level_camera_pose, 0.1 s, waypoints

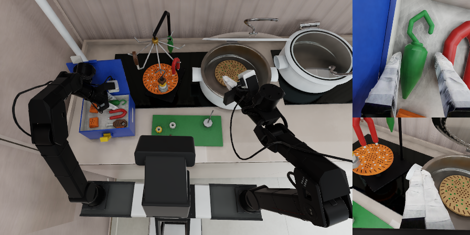R 162 552 365, -46 20 86, 88 -1 47, 0. L -284 744 368, 43 89 12, 28 -1 -96, 39. Camera 844, -1 93 37, 100 1 0
R541638341454520586588499547000 L429686342543589512528499404039

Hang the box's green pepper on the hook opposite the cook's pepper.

R541638341453521586587499549000 L429686342543589513528500404037
